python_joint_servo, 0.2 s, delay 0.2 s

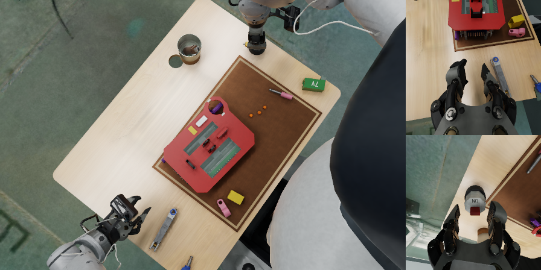R joints 3 -72 -89 -55 -135 19 -31, 381 -398 82, -17 -10 -98, -51 86 0, 65. L joints 29 -67 60 -23 52 -28 74, 346 232 97, -11 -81 -57, -99 14 0, 30. Camera 224 105 1109, 10 -14 -98, -80 -60 0
right.servo_j([0.045, -1.257, -1.547, -0.966, -2.351, 0.334, -0.541])
right.gripper.move(0.065)
left.servo_j([0.501, -1.163, 1.045, -0.401, 0.901, -0.488, 1.289])
left.gripper.move(0.030)

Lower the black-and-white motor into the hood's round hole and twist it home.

right.servo_j([-0.008, -1.259, -1.537, -0.914, -2.346, 0.341, -0.538])
right.gripper.move(0.066)
